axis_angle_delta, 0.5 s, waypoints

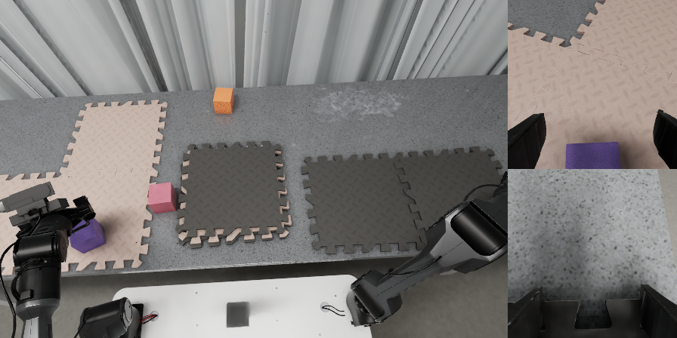R 167 -771 26, -1 -63 -78, -100 2 0, 72. L 220 395 152, 72 29 -63, 37 -93 0, 87. Camera -104 -34 795, 52 -2 -85, -7 -100 -2

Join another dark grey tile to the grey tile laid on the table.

right position: -0.2 0.1 -1.0; rotation: 0.95 0.05 -0.31 1.7; gripper: 6.1
left position: 0.0 0.0 -0.1; rotation: -0.78 0.34 -0.52 0.4; gripper: 8.8
